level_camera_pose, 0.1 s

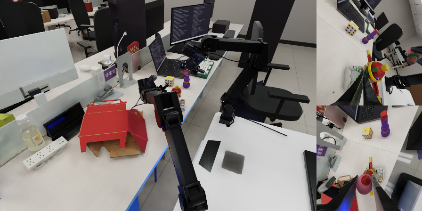R 149 464 947, -29 79 54, 92 39 -7, 32. L 43 568 918, 59 31 75, 65 -73 -22, 0. Camera 688, 0 59 81, 100 0 0
R537616487471579554592539493032 L511642480559531575565427478000

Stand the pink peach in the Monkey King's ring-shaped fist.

R541615480460565564591528529000 L511642480559531575565427479000
